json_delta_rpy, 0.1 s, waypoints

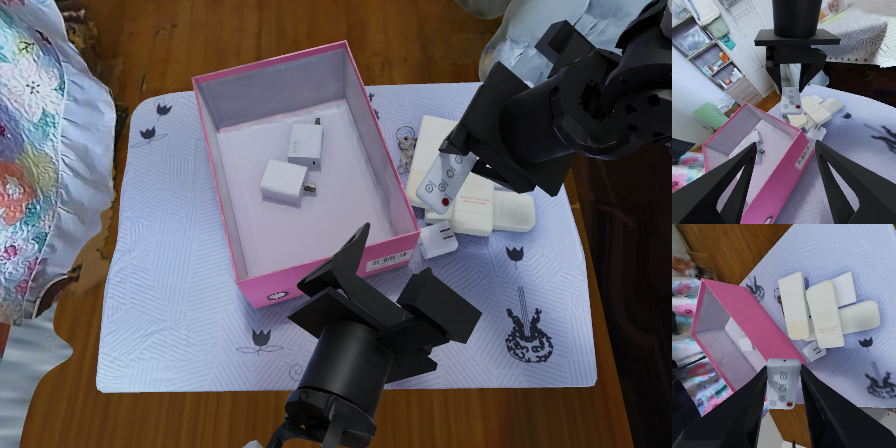R 543 -185 158, 35 27 -90, -54 -73 -43, 39. L 444 -89 168, 81 -50 -32, -59 -69 -42, 68. Base. Camera 320 -25 551, 39 -5 -92, -16 -99 -1

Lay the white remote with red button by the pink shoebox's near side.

{"right": {"position": {"x": -3.1, "y": 1.4, "z": -0.6}, "rotation": {"roll": 0.4, "pitch": 0.0, "yaw": -0.7}, "grip": 0.00}, "left": {"position": {"x": 0.5, "y": -3.9, "z": -0.5}, "rotation": {"roll": 0.5, "pitch": -0.2, "yaw": 0.1}, "grip": 0.77}, "base": {"forward": -0.1, "left": 0.0, "turn_left": 0.0}}
